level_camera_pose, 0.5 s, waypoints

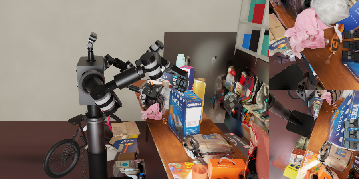R 229 540 1607, -49 86 -12, -86 -45 24, 114, tips -112 -41 144, -160 -172 129, -135 -194 130, -108 -212 122. L 139 885 1939, -14 97 21, 95 7 30, 114, tips -112 43 143, -158 171 133, -133 193 129, -108 213 120. Base. Camera 1027, 0 34 94, 100 0 0
R557635652451586488414455524114t500500500i500500500m500500500r500500500 L535721735486597521595507530114t500500500i500500500m500500500r500500500 B500500500

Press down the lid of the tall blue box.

done
